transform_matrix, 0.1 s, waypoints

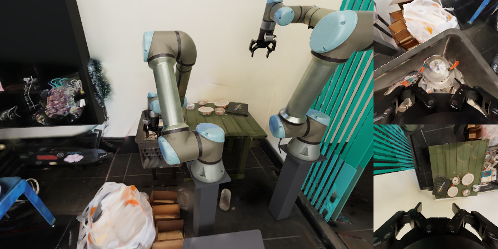R 460 -231 420, 30 -11 -95, 34 94 0, 88. L 485 479 -95, -13 12 -98, 68 74 0, 88. Camera -581 531 603, 84 -23 -49, -26 -96 0
right matrix: -0.893 0.340 0.295 0.460 0.324 0.940 -0.105 -0.231 -0.313 0.001 -0.950 0.420; gripper: 0.088
left matrix: -0.725 0.677 -0.129 0.485 0.666 0.736 0.120 0.479 0.176 0.001 -0.984 -0.095; gripper: 0.088

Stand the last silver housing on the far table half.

right matrix: -0.892 0.341 0.296 0.460 0.324 0.940 -0.106 -0.231 -0.314 0.001 -0.949 0.420
left matrix: -0.728 0.673 -0.129 0.468 0.663 0.739 0.120 0.493 0.176 0.002 -0.984 -0.108
